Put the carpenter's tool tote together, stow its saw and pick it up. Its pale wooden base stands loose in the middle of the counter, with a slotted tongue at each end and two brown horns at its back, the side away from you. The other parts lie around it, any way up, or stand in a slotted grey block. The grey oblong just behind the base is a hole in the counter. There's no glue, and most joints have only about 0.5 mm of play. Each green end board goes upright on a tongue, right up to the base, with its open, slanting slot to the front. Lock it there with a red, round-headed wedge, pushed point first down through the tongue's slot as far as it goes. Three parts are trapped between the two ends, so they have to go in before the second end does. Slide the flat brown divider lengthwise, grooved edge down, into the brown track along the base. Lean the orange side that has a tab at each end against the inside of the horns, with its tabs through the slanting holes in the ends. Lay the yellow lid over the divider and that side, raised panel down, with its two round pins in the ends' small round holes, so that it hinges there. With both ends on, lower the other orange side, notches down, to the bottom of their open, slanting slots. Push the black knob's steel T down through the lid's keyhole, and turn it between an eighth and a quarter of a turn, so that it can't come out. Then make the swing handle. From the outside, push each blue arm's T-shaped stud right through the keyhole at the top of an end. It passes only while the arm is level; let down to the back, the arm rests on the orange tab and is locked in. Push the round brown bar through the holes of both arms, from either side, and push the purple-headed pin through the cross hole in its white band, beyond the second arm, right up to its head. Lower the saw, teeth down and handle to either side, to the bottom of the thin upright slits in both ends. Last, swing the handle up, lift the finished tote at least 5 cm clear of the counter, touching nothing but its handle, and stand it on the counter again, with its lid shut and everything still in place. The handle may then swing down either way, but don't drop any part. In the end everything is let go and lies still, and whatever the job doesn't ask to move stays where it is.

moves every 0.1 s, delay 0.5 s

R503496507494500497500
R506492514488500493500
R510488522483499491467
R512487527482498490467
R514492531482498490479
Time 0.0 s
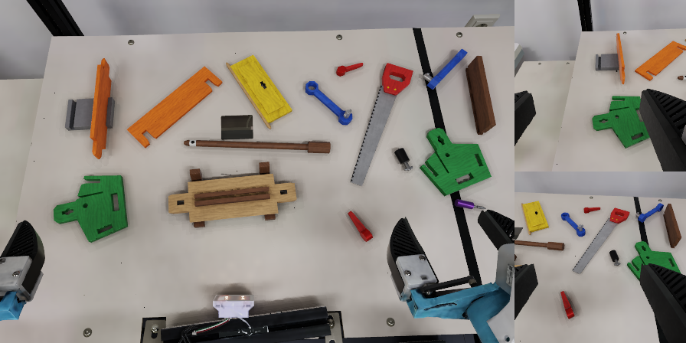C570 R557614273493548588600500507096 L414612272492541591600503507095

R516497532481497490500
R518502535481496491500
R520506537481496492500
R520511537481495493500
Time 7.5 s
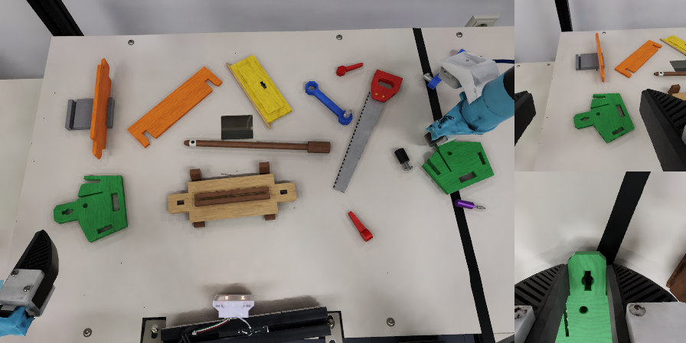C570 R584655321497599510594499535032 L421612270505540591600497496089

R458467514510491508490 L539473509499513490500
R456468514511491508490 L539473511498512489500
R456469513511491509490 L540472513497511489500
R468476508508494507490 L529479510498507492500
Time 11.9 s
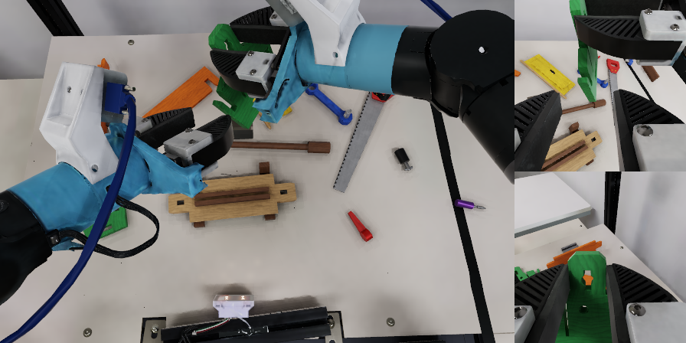C570 R488589320420541544549502587032 L485596300558543569581456460046

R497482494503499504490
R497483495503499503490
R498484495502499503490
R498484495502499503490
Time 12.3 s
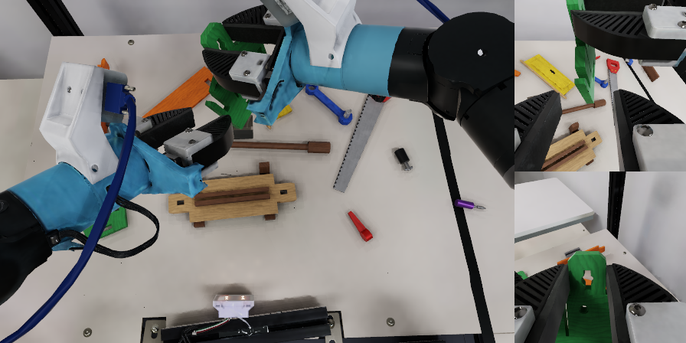C570 R486587318419539544548501588032 L485596300558543569581456460046

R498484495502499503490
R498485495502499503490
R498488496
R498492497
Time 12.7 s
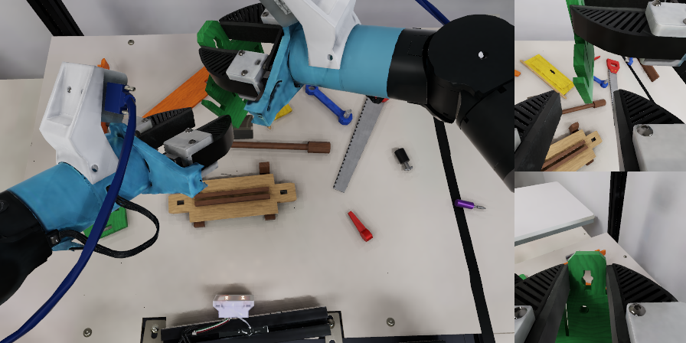C570 R486586318418537544548501588032 L485596300558543569581456460046

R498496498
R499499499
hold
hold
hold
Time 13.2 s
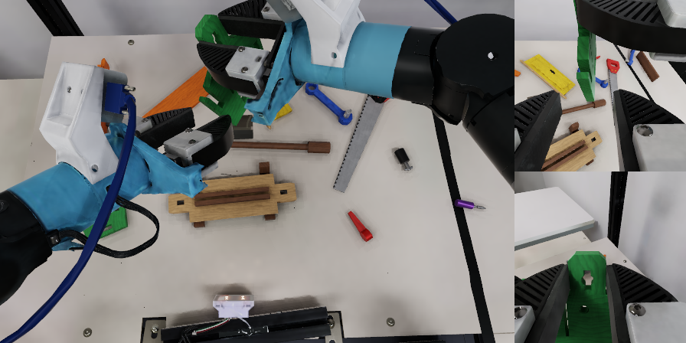C570 R486582317418535545548501588032 L485596300558543569581456460046

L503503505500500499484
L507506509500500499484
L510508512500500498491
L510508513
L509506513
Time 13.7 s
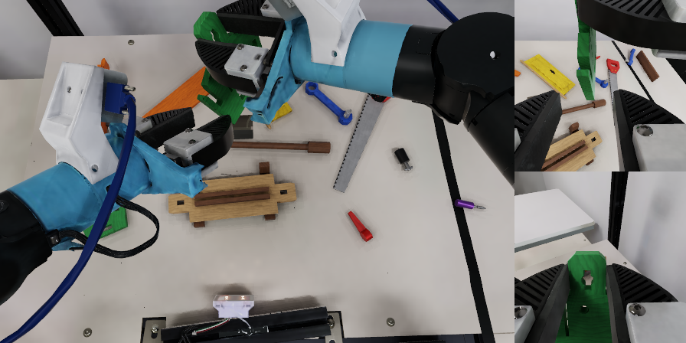C570 R485582317417534545548501588032 L485596300558543569581456460046

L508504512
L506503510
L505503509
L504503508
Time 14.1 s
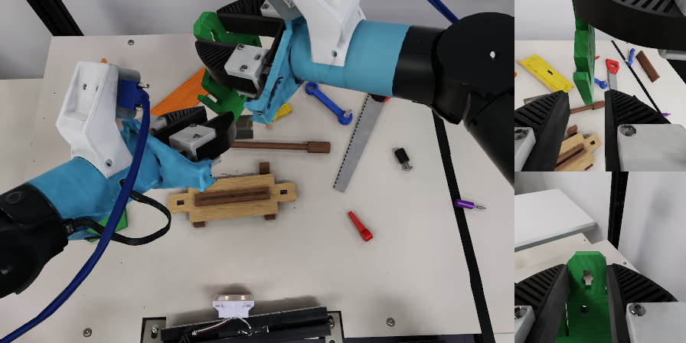C570 R485582317417534545548500588032 L487598303559543569580456460031

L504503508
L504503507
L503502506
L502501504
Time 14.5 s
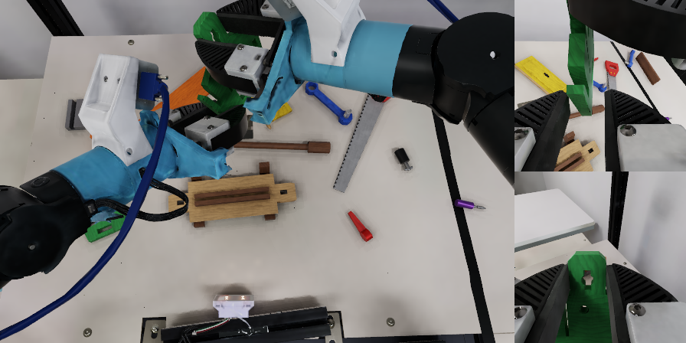C570 R485582317417534545548500588032 L490600306559542569580455460031

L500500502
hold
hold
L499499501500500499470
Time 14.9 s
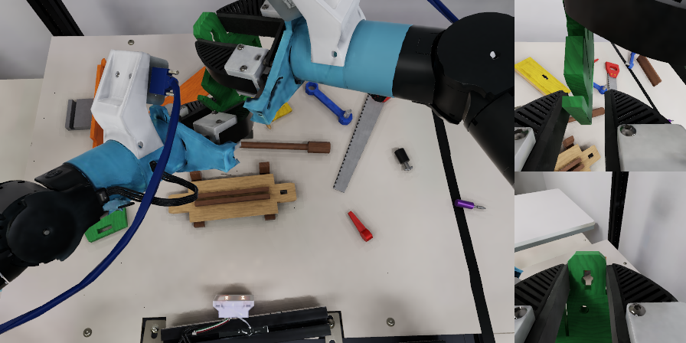C570 R485582317417534545548500588032 L492602308559542569580455460031

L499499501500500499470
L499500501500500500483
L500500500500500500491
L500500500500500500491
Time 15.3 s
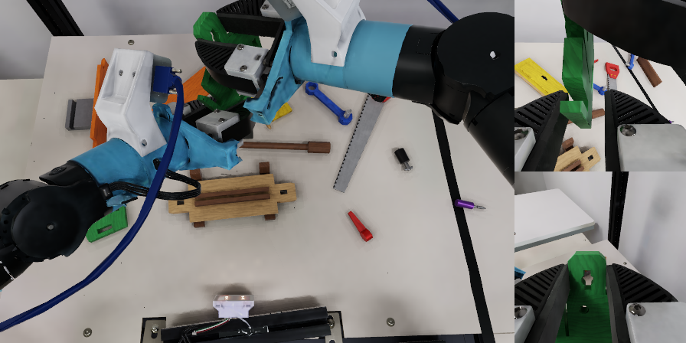C570 R485582317417534545548500588032 L492602309559542569580455460031

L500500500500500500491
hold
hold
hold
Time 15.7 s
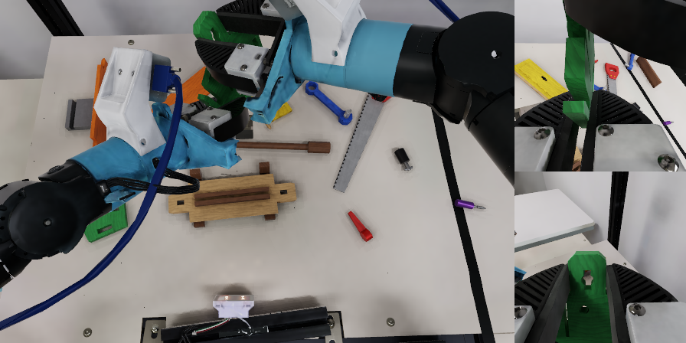C570 R485581317417534545548500588032 L492602309559541569579455459011

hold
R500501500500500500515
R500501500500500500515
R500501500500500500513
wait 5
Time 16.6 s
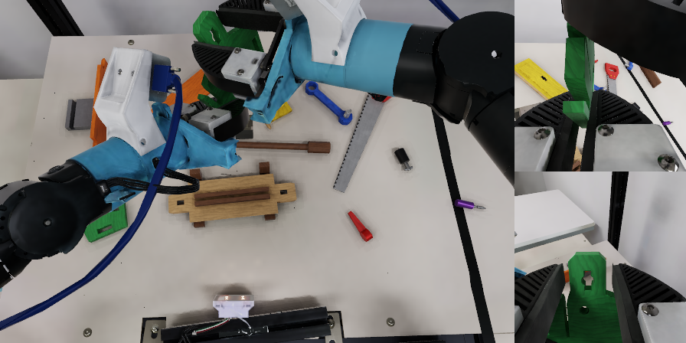C570 R485581317417534545548501588045 L492602309559541569579454460011

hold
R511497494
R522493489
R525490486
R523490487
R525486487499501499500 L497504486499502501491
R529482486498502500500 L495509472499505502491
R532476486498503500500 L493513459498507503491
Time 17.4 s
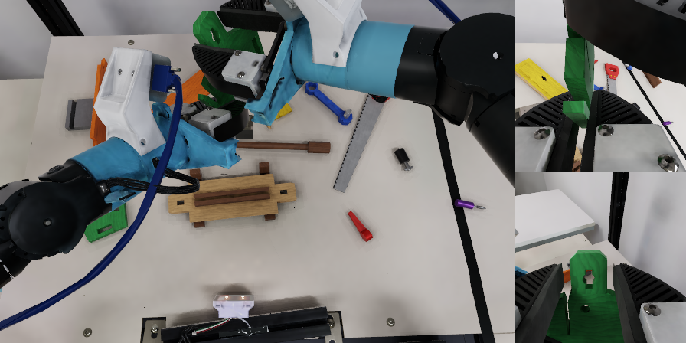C570 R487581316417534544547500588046 L492602309559541569579455460010

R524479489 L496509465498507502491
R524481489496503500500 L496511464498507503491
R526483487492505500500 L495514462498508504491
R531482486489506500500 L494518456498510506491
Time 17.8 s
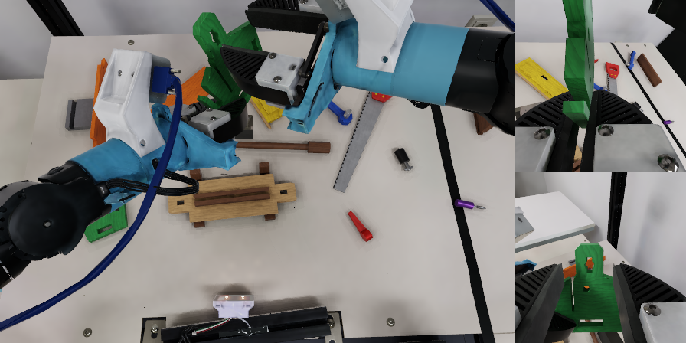C570 R495576313417533545548500588046 L491603308559542569580455459010

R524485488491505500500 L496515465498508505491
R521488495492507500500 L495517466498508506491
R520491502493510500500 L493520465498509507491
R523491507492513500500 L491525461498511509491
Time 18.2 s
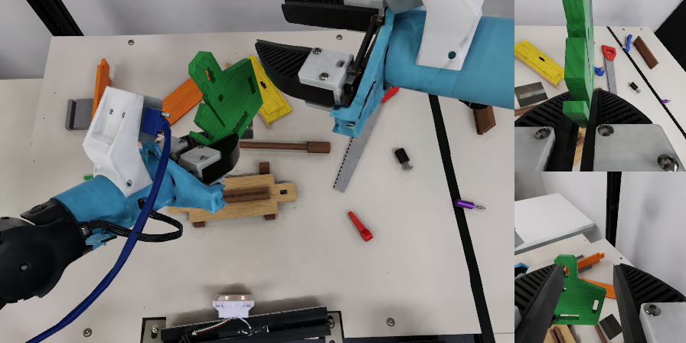C570 R503570309418534546550504586046 L489606297562545564578457455010

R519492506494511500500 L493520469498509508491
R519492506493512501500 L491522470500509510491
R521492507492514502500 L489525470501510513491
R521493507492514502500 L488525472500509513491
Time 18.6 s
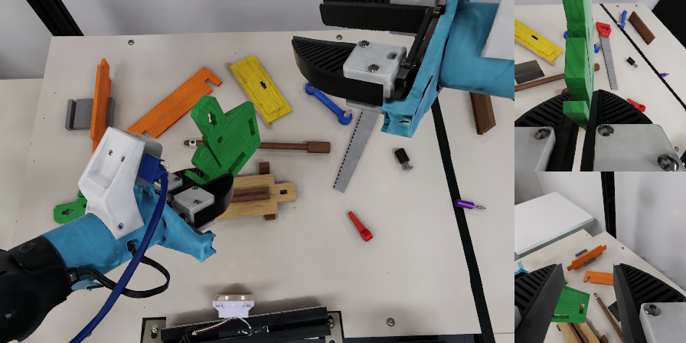C570 R510566305420538547555514582046 L488612286564550558577461449010

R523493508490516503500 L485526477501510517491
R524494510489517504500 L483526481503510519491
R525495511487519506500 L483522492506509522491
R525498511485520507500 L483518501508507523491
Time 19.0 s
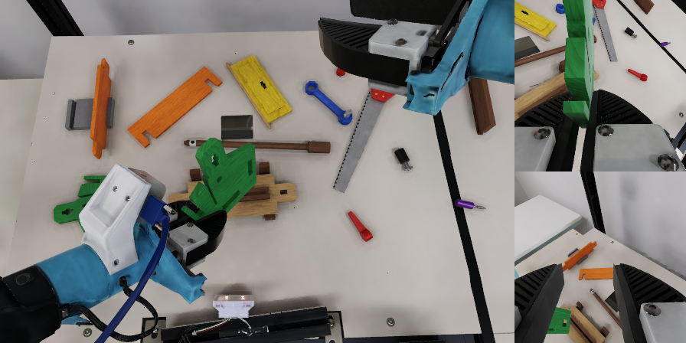C570 R516565307426542553565521573046 L485619276564557551575468442010

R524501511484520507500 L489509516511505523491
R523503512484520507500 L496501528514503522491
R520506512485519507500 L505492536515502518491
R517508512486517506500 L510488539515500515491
